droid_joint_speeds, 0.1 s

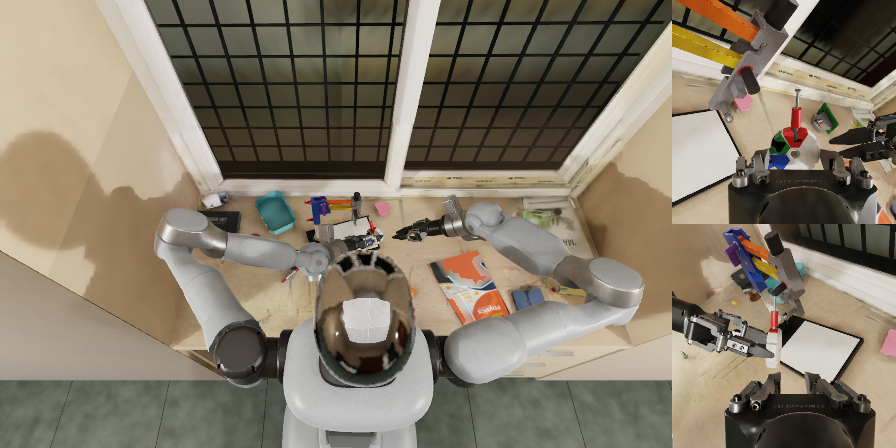R joints 21 22 -82 99 79 -23 -35, 459 -154 197, 19 75 -64, 79 -50 -35, 28. L joints 161 50 -86 -117 -128 -22 -21, 461 -79 182, 55 -64 -53, -32 -75 58, 60. Camera -151 26 1309, 50 2 -86, 0 -100 -2

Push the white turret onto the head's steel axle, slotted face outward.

[0.00, 0.01, -0.01, -0.02, 0.00, 0.01, -0.02, 0.72, 0.08, 0.09, -0.10, 0.02, -0.11, -0.09, -0.08, 0.82]
